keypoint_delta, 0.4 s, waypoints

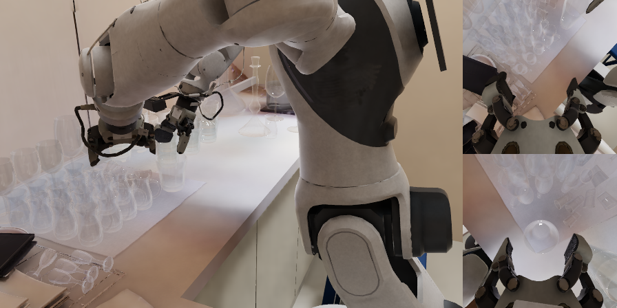R -171 384 1071, -40 86 -31, -60 0 80, 108. L -217 297 797, -19 76 62, 96 0 29, 108. Camera 509, 0 35 94, 100 1 0

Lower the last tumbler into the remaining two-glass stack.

R498540502504500496499500504 L500500500505500501496500499
